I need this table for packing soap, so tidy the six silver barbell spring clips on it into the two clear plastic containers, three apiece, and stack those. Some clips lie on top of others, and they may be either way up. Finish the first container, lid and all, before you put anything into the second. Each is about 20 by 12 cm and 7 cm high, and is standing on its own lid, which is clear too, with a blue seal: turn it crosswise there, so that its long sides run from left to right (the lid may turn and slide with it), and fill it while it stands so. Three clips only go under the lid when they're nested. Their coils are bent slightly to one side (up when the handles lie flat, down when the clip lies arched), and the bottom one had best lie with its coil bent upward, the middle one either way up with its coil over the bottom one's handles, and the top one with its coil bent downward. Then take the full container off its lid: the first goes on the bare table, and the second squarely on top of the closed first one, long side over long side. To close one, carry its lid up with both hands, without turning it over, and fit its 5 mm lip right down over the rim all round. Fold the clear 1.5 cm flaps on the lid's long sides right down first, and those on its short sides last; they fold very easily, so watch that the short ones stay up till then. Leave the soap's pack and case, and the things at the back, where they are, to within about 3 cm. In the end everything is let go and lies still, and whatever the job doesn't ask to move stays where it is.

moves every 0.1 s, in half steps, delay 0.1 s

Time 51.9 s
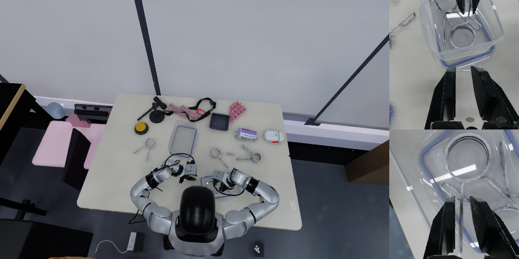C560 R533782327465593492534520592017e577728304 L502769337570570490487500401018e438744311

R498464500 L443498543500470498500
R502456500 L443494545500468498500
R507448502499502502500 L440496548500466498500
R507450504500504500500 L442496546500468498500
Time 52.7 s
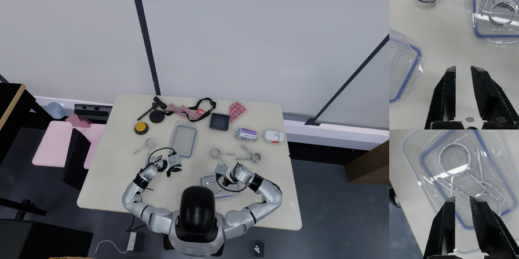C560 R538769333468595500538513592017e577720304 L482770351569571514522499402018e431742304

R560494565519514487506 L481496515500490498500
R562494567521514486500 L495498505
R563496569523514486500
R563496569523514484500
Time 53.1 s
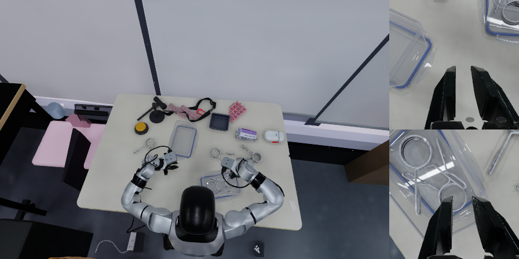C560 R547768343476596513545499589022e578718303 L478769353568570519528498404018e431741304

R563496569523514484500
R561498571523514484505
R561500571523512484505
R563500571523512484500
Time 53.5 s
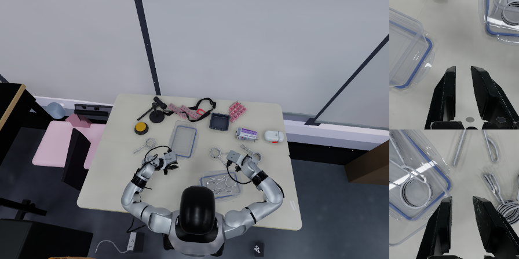C560 R556768355486595526551484585025e577719304 L478769354569570519528498404018e431741304

R565502570523512484500
R565506568523512484500
R561508563521512484500
R546506544515510488500
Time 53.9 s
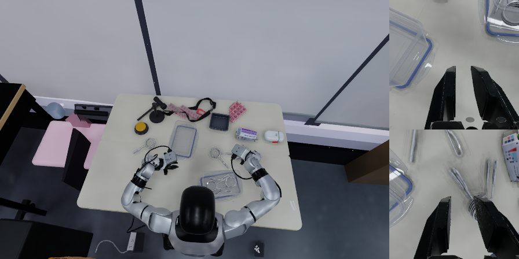C560 R567769367497591540554467578026e575721307 L478769354569570519528498404018e431741304

R540504537512508489500
R537506532512508491500
R535508530510506491500
R531506525510506491500
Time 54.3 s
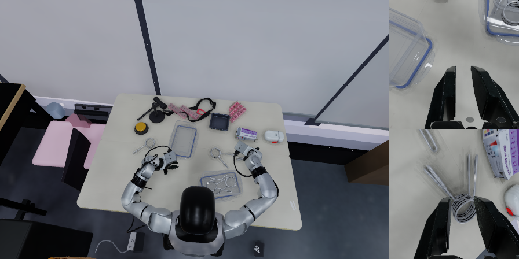C560 R572771373503589545555461574026e574723309 L478769354569570519528498404018e431741304

R524502523509506494500
R523504517507504494500
R520502515505504495500
R520502513505504495500
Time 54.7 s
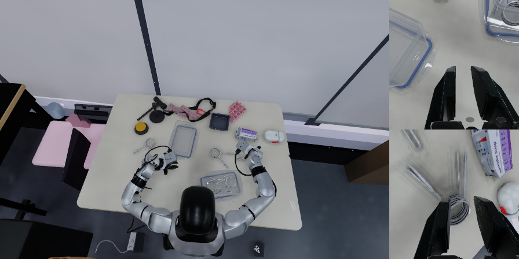C560 R575772376507587549555456571026e572725310 L478769354569570519528498404018e431741304

R520502513505504495500
R518500514505504495500
R515502509
R511500503
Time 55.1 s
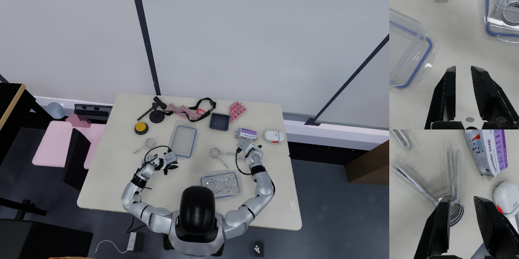C560 R577772378509586551555453569026e571726312 L478769354569570519528498404018e431741304

R508498500
R506498500
R506498500
R508498500
R506498499
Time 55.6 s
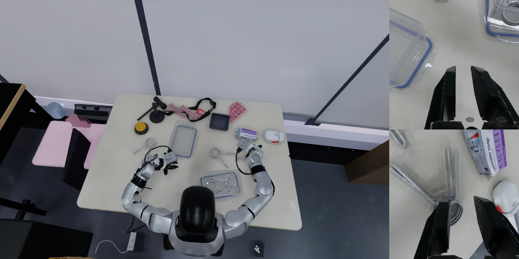C560 R577773379510585551555452568026e571726312 L478769354569570519528498404018e431741304

hold
hold
hold
hold
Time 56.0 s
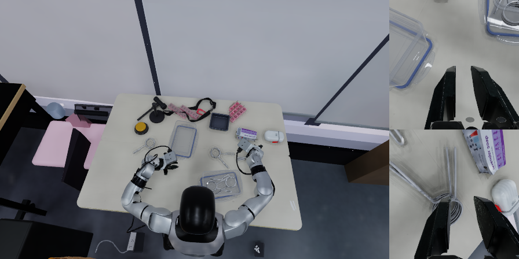C560 R578772379511585551555452568026e571726312 L478769354569570519528498404018e431741304

R502516510505498503500
R502528516508496506500
R500532523510496508500
R497518519508498506500
R496516516505498505500
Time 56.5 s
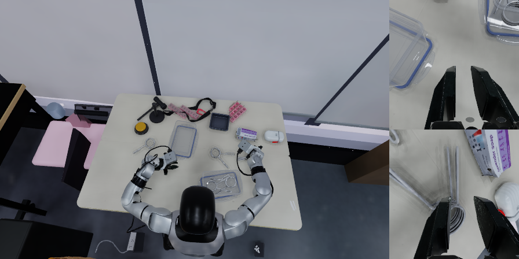C560 R579777381508584554555451568026e570729312 L478769354569570519528498404018e431741304

R499516511
R496518509
R498514509
R500514506
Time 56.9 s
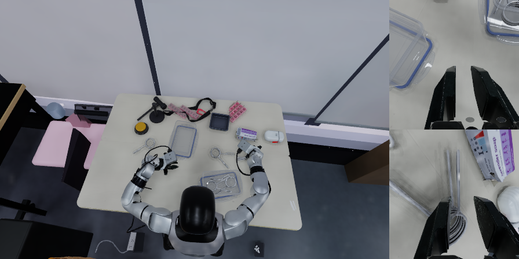C560 R578780382507583555555451567026e568731314 L478769354569570519528498404018e431741304

R500516506
R500516506
R497510505
R499504502
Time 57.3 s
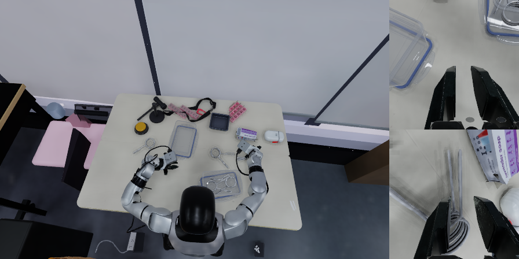C560 R579782383506583555556451567026e566732315 L478769354569570519528498404018e431741304

R498502500500500500473
R498502500500500500473
R498502500500500500485
hold
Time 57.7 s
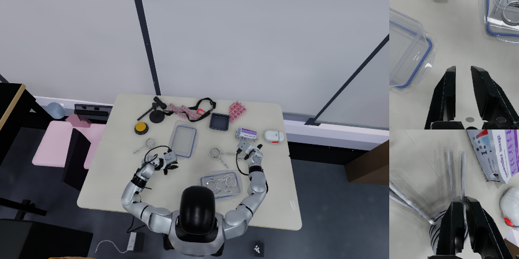C560 R579783383507583556556451567005e566733315 L478769354569570519528498404018e431741304

hold
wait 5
R498476500
R498452500
R498430500
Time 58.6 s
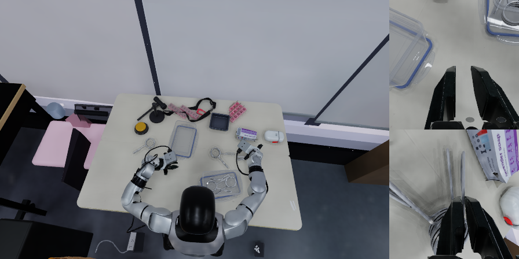C560 R579781383507583555556451567005e566732315 L478769354569570519528498404018e431741304

R500422502
R500448500
R500474500
R500492500
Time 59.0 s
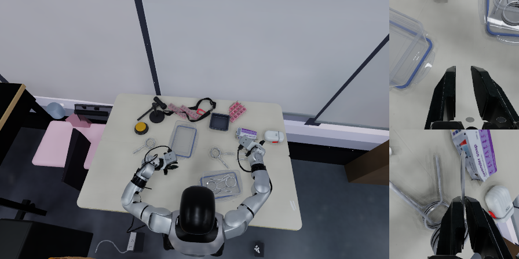C560 R578772383507583555556451567005e569727314 L478769354569570519528498404018e431741304

R502490501
R502490501
R502490501
R503492503
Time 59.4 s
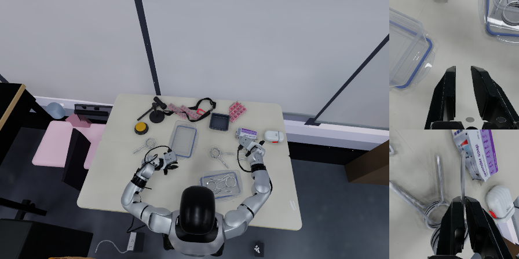C560 R579771383507583555555451567005e569726314 L478769354569570519528498404018e431741304

R500492502
R500496502
hold
hold
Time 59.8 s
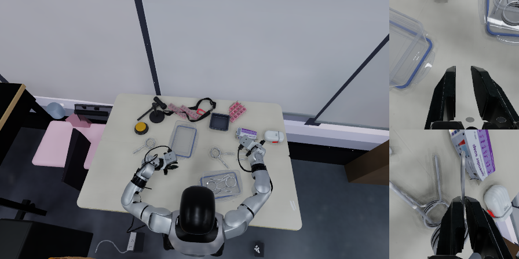C560 R579770383507583555555451567005e570725313 L478769354569570519528498404018e431741304

hold
R471472476495490503496
R446444450489480507496
R432442437487478507496
R425462439485476508496
R427472440487478507496
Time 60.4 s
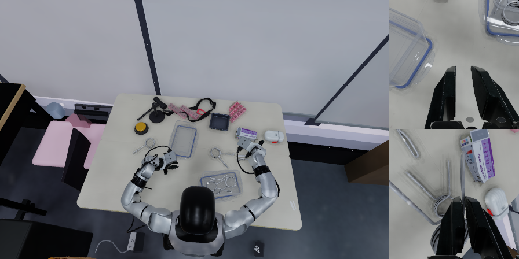C560 R572762376500586552550455574005e574720308 L478769354569570519528498404018e431741304

R455480460493488504496
R453486460493488504496
R447488456491486504496
R438484444489482507496
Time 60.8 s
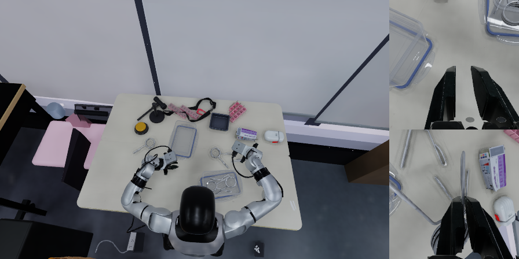C560 R563758368493588546544461581005e576717305 L478769354569570519528498404018e431741304

R457490459493488504496
R456498458493488504496
R451502453491486504496
R440500441491484504496
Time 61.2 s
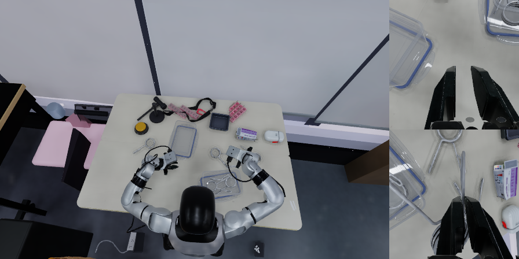C560 R554757360487590541537466586005e577715303 L478769354569570519528498404018e431741304

R457500461494490501496
R459506461492490502496
R454512456492488502496
R443516446491484504496
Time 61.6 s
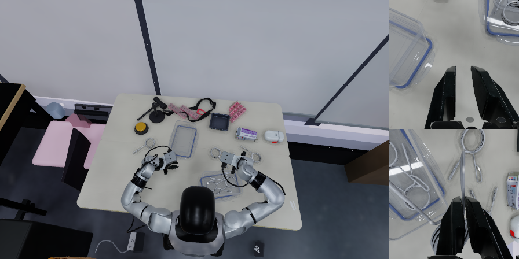C560 R546757352483592535531471591005e577714303 L478769354569570519528498404018e431741304

R459514459492488502496
R469518467492490502496
R472520472494492501496
R473522474494492501496
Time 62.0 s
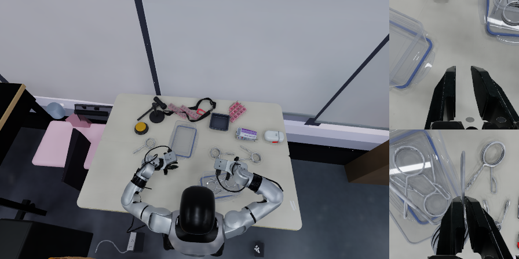C560 R538759345479593530523475594005e576716304 L478769354569570519528498404018e431741304

R478518477494494501496
R483514484494496501496
R488514485
R488512486496498501496
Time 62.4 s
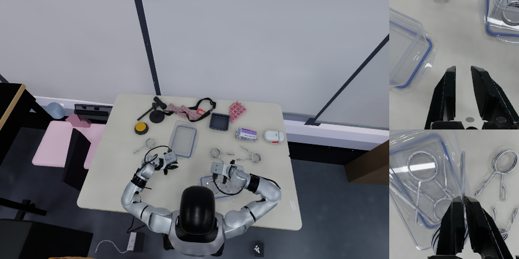C560 R535762342478594526519478596005e575717306 L478769354569570519528498404018e431741304

R488512486496496501496
R489512488
R489514488
R494510491e499498502
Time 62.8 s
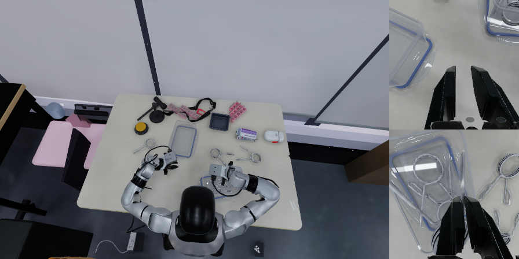C560 R533763340477594525517479596005e575718307 L478769354569570519528498404018e431741304

R497506495e500492498
R501506496
R501510496
R501506498
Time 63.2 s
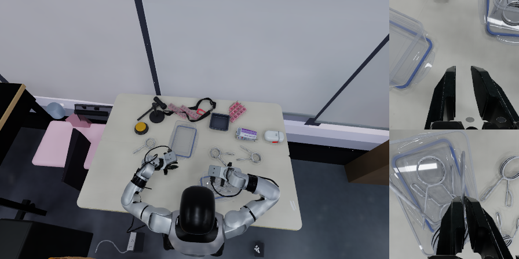C560 R532764339476594524517479596005e575718307 L478769354569570519528498404018e431741304

R502504500
R502504500
R502504500
hold
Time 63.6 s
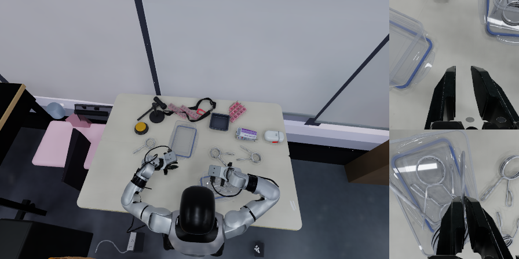C560 R532764339477594524517479596005e575718307 L478769354569570519528498404018e431741304

hold
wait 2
R500516500490498509496
R500530500484498517496
R501540504487498514496
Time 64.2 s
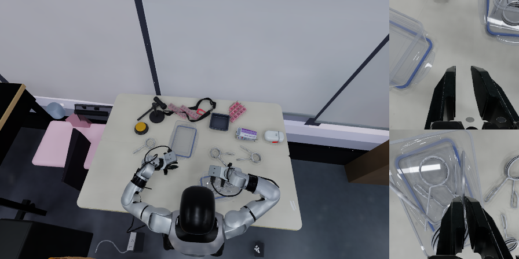C560 R532766338474594520518485597005e575718307 L478769354569570519528498404018e431741304

R497538505496498507496
R497530505
R499526504
R500520506
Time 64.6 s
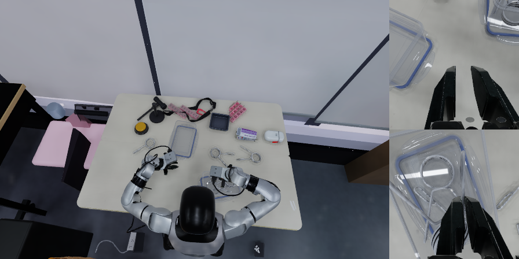C560 R532773338469594515518491598005e576722305 L478769354569570519528498404018e431741304

R499518504
R499514504
R499514504
R499514504
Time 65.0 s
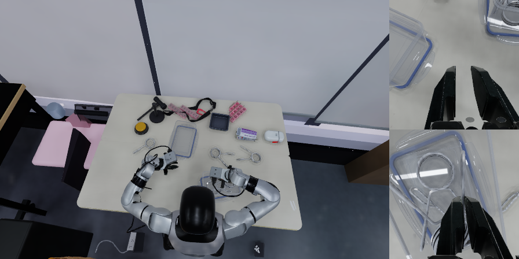C560 R532776338469594515519490598005e576723305 L478769354569570519528498404018e431741304

R499514502
R499510502
R497504503502498501514
R497500505502498501514
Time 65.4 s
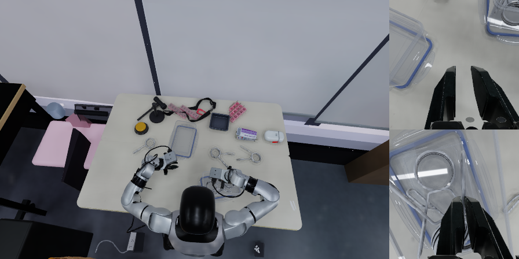C560 R532778338469594515519490598005e576725305 L478769354569570519528498404018e431741304

R499498502502498500511
hold
hold
hold
